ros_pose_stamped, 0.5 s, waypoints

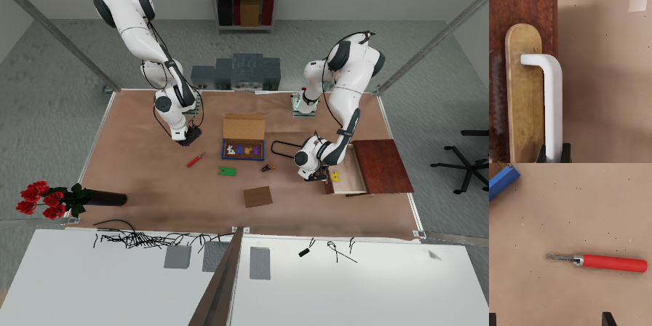R 433 -320 223, 0 0 -100, 76 -65 0, 81. L 593 517 143, -4 64 -77, 4 -77 -64, 12. Camera 854 35 1063, -31 -2 -95, -2 100 -1
right_pose: {position: {x: 0.4334, y: -0.3200, z: 0.2225}, orientation: {x: -0.909, y: -0.417, z: 0.000, w: 0.001}}
right_gripper: {position: 0.0807}
left_pose: {position: {x: 0.5929, y: 0.5171, z: 0.1433}, orientation: {x: -0.941, y: -0.026, z: 0.011, w: 0.338}}
left_gripper: {position: 0.0125}

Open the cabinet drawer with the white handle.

right_pose: {position: {x: 0.4339, y: -0.3195, z: 0.2214}, orientation: {x: -0.909, y: -0.418, z: 0.000, w: 0.001}}
right_gripper: {position: 0.0802}
left_pose: {position: {x: 0.5924, y: 0.5200, z: 0.1462}, orientation: {x: -0.940, y: -0.023, z: 0.009, w: 0.339}}
left_gripper: {position: 0.0005}
